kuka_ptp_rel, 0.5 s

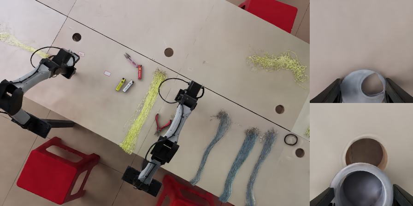R joints -1 136 115 -58 0 0, 508 -343 39, 20 0 -98, -1 -100 0, 59. L joints -7 107 64 -37 -1 0, 356 295 16, 17 -1 -98, -13 -99 -1, 47. Camera 290 -242 1523, 8 2 -100, 46 -89 2

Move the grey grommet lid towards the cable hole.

R: PTP_REL {A1 -0.21, A2 3.11, A3 3.49, A4 -0.31, A5 -0.04, A6 -0.19}
R: GRIP(18.5)
L: PTP_REL {A1 -9.30, A2 -0.49, A3 2.22, A4 -2.98, A5 -0.42, A6 -1.17}
L: GRIP(36.6)
